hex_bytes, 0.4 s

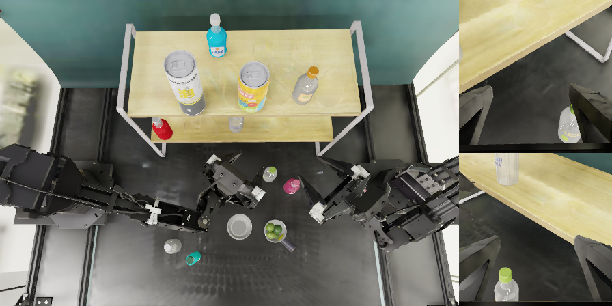R 187 660 144, -65 15 75, 75 -5 66, 60. L 39 695 174, 55 38 74, 80 1 -60, 59. Camera 894, -2 96 27, 100 2 0

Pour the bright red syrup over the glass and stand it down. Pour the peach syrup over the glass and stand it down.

A3B83682372A7ED81318B8146146BB97885878A1DE
